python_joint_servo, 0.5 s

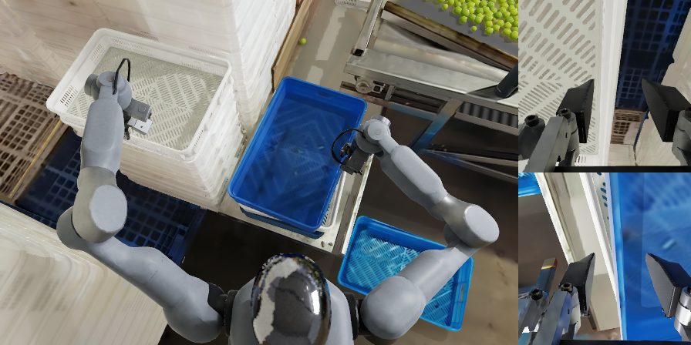R joints 10 41 -38 94 -17 21 -87, 539 -218 348, 20 8 -98, 47 87 16, 45. L joints -87 -60 145 -67 -40 -22 71, 543 526 568, 12 27 -95, -96 28 -4, 43. Camera 4 0 1534, 38 9 -92, 3 -100 -8
right.servo_j([0.181, 0.713, -0.662, 1.635, -0.298, 0.363, -1.526])
right.gripper.move(0.045)
left.servo_j([-1.522, -1.043, 2.530, -1.164, -0.704, -0.377, 1.234])
left.gripper.move(0.043)

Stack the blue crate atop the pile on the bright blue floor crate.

right.servo_j([0.314, 0.807, -0.914, 1.620, -0.376, 0.340, -1.521])
right.gripper.move(0.044)
left.gripper.move(0.044)
